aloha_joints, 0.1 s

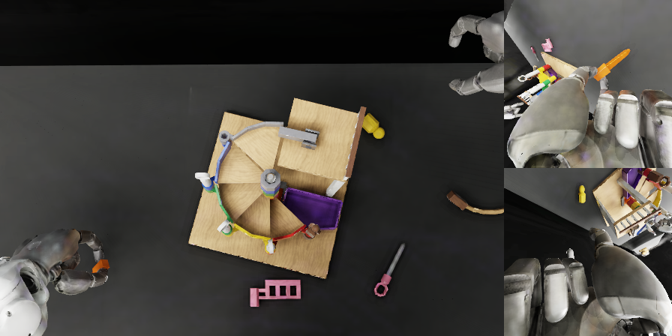R joints 101 -51 -16 70 -81 12 7, 583 -269 250, 2 26 -97, -100 6 0, 53, tips -55 -63 199, -52 -127 199, -26 -77 96, -8 -80 90, 10 -86 79. L joints -19 -74 83 114 -84 10 -23, 284 286 74, -20 -44 -88, 81 43 -40, 14, tips -44 84 191, -43 105 191, -25 79 99, -6 81 93, 14 87 84. Camera 260 33 1030, 20 0 -98, 2 -100 0
[-0.332, -1.289, 1.452, 1.992, -1.473, 0.183, -0.409, 0.14, -0.044, 0.084, 0.191, -0.043, 0.105, 0.191, -0.025, 0.079, 0.099, -0.006, 0.081, 0.093, 0.014, 0.087, 0.084, 1.766, -0.898, -0.284, 1.225, -1.416, 0.216, 0.127, 0.56, -0.055, -0.063, 0.199, -0.052, -0.127, 0.199, -0.026, -0.077, 0.096, -0.008, -0.080, 0.090, 0.010, -0.086, 0.079]

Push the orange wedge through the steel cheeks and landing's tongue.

[-0.141, -1.277, 1.325, 1.990, -1.270, 0.229, -0.437, 0.00, -0.044, 0.084, 0.191, -0.043, 0.105, 0.191, -0.025, 0.079, 0.099, -0.006, 0.081, 0.093, 0.014, 0.087, 0.084, 1.766, -0.898, -0.284, 1.225, -1.416, 0.216, 0.127, 0.57, -0.055, -0.064, 0.199, -0.052, -0.127, 0.199, -0.026, -0.077, 0.096, -0.008, -0.080, 0.090, 0.010, -0.086, 0.079]
